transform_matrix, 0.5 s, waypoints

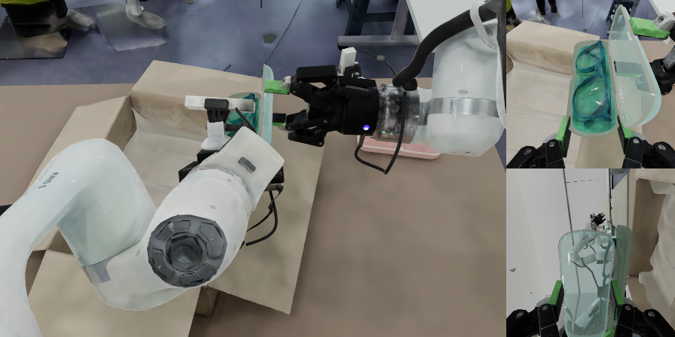R 504 -118 229, 7 100 6, -11 7 -99, 58. L 425 -75 188, 79 -12 -60, -4 -99 15, 58. Camera -99 -88 826, 62 -1 -78, -1 -100 0
right matrix: 0.992 -0.106 0.072 0.504 -0.066 0.067 0.996 -0.118 -0.110 -0.992 0.059 0.229; gripper: 0.058
left matrix: 0.607 -0.038 0.794 0.425 0.096 -0.988 -0.121 -0.075 0.789 0.150 -0.596 0.188; gripper: 0.058

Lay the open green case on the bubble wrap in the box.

right matrix: 0.992 -0.102 0.074 0.505 -0.069 0.058 0.996 -0.115 -0.106 -0.993 0.050 0.234; gripper: 0.084
left matrix: 0.605 -0.038 0.795 0.424 0.104 -0.986 -0.127 -0.076 0.789 0.160 -0.593 0.188; gripper: 0.019
